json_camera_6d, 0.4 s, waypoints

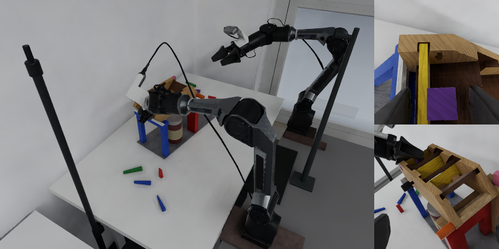R 127 -253 1039, -87 49 -7, -27 -37 89, 88. L -138 -71 964, -25 -4 97, 48 -87 9, 46. Camera 775, 0 -78 -63
{"right": {"position": [0.127, -0.253, 1.039], "rotation": [-0.408, -0.794, -0.451, -0.272, -0.366, 0.890], "gripper": 0.088}, "left": {"position": [-0.138, -0.071, 0.964], "rotation": [-0.842, -0.484, -0.239, 0.478, -0.874, 0.086], "gripper": 0.046}}

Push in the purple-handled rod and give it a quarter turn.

{"right": {"position": [0.127, -0.253, 1.039], "rotation": [-0.408, -0.793, -0.452, -0.271, -0.368, 0.890], "gripper": 0.088}, "left": {"position": [-0.139, -0.072, 0.951], "rotation": [-0.835, -0.487, -0.255, 0.481, -0.872, 0.091], "gripper": 0.049}}
